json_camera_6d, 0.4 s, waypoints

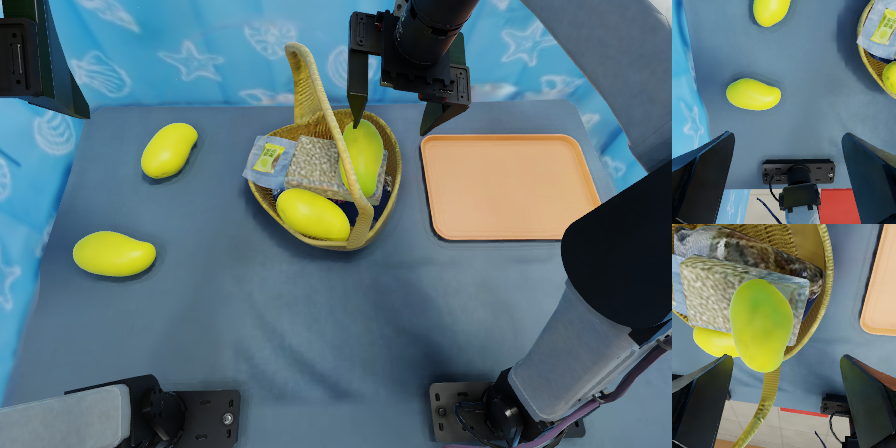R 71 -135 459, -17 23 96, 98 8 16, 87. L -272 -106 309, 0 -8 100, 100 -2 0, 87. Camera 558, 1 -39 -92
{"right": {"position": [0.071, -0.135, 0.459], "rotation": [0.037, -0.970, 0.240, 0.985, 0.076, 0.155], "gripper": 0.087}, "left": {"position": [-0.272, -0.106, 0.309], "rotation": [-0.018, -0.996, -0.084, 1.000, -0.018, -0.002], "gripper": 0.087}}

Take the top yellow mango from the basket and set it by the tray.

{"right": {"position": [0.034, -0.110, 0.493], "rotation": [0.038, -0.974, 0.222, 0.984, 0.075, 0.161], "gripper": 0.087}, "left": {"position": [-0.272, -0.106, 0.309], "rotation": [-0.018, -0.996, -0.084, 1.000, -0.018, -0.002], "gripper": 0.087}}
